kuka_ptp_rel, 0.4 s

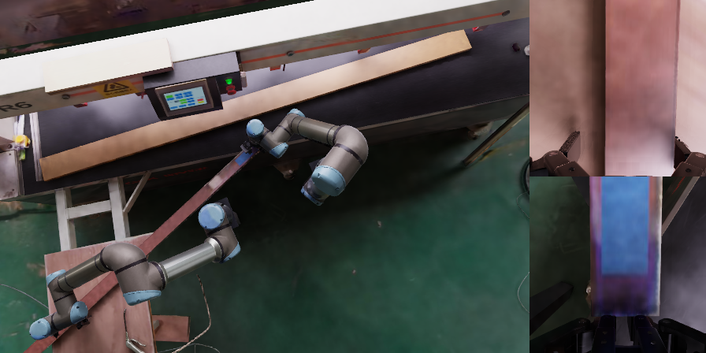R joints 119 -89 136 -138 -90 99, 262 -17 12, 0 0 -100, 94 35 0, 14. L joints 182 -45 69 -114 -90 -198, -164 1060 11, 1 -1 -100, 94 35 0, 88. Camera -140 110 1701, 14 -6 -99, -38 -92 0

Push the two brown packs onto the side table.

R: PTP_REL {A1 3.55, A2 2.07, A3 -2.17, A4 0.28, A5 -0.14, A6 3.10}
R: GRIP(14.3)
L: PTP_REL {A1 0.36, A2 0.13, A3 -0.17, A4 -0.14, A5 0.35, A6 -0.03}
L: GRIP(87.5)
